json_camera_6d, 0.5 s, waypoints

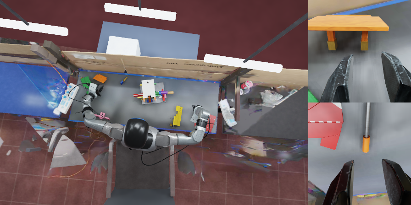R 309 42 1220, 10 -11 99, -93 -36 6, 29. L -404 -127 1271, 37 -68 63, 91 42 -7, 29. Camera 1270, 0 -15 -99
{"right": {"position": [0.309, 0.042, 1.220], "rotation": [-0.354, 0.924, 0.143, -0.929, -0.365, 0.056], "gripper": 0.029}, "left": {"position": [-0.404, -0.127, 1.271], "rotation": [0.212, -0.600, -0.771, 0.906, 0.416, -0.074], "gripper": 0.029}}

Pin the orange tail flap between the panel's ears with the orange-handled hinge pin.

{"right": {"position": [0.311, 0.039, 1.236], "rotation": [-0.357, 0.923, 0.144, -0.928, -0.368, 0.057], "gripper": 0.030}, "left": {"position": [-0.406, -0.130, 1.276], "rotation": [0.228, -0.609, -0.760, 0.909, 0.413, -0.057], "gripper": 0.030}}
